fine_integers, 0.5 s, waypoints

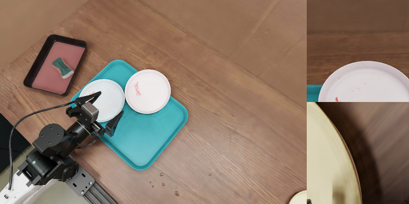R 339 -537 27, 44 4 -89, -71 -60 -38, 55. L 243 249 181, 100 0 -10, -1 -100 -4, 94. Camera 167 7 761, 27 23 -93, 65 -76 0
33908,-53685,2748,-25493,12665,-5740,5544,24255,24875,18139,-23122,452,-20919,9440

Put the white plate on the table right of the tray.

34751,-51445,9063,-25888,11806,-5611,4192,24255,24875,18148,-23108,457,-20930,9440
